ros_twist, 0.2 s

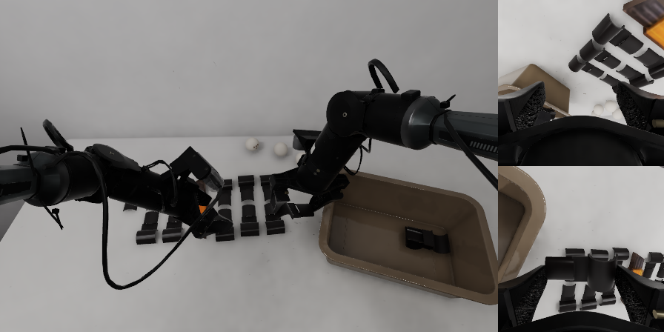R 314 -49 135, -3 28 -96, -21 94 28, 79. L 303 104 131, 18 -62 -77, 81 54 -24, 79. Camera 17 31 586, 66 1 -75, 0 -100 -2

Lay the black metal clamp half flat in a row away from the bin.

right_twist: {linear: {x: -0.031, y: 0.070, z: 0.001}, angular: {x: 0.06, y: 0.05, z: 0.16}}
right_gripper: {position: 0.068}
left_twist: {linear: {x: -0.069, y: -0.169, z: 0.069}, angular: {x: -0.42, y: -0.45, z: -0.54}}
left_gripper: {position: 0.080}
